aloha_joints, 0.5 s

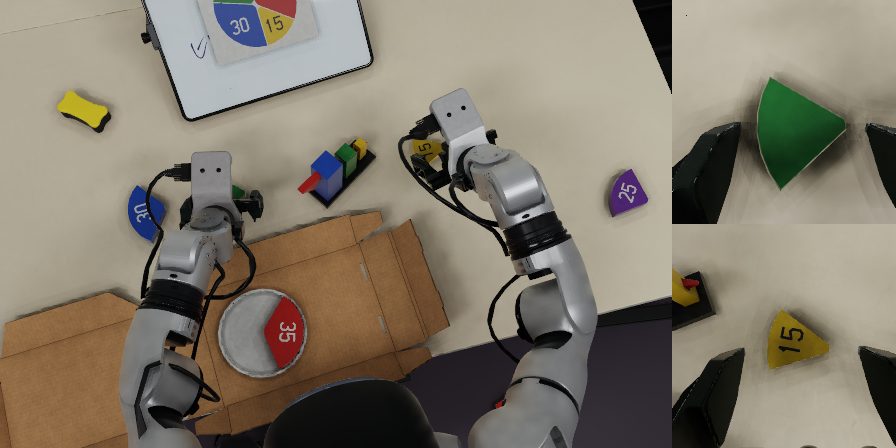R joints -51 -48 16 25 44 64 8, 401 -233 50, 62 13 -77, 19 -98 0, 70. L joints -70 19 -44 47 -69 46 18, 424 64 18, 60 -17 -78, -25 -97 2, 71. Camera 63 10 929, 29 -8 -95, -27 -96 0
[-1.214, 0.335, -0.770, 0.815, -1.197, 0.796, 0.321, 0.86, -0.889, -0.833, 0.286, 0.440, 0.764, 1.113, 0.145, 0.85]

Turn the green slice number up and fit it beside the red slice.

[-1.216, 0.309, -0.788, 0.874, -1.168, 0.747, 0.294, 0.47, -0.889, -0.833, 0.286, 0.440, 0.764, 1.113, 0.145, 0.85]
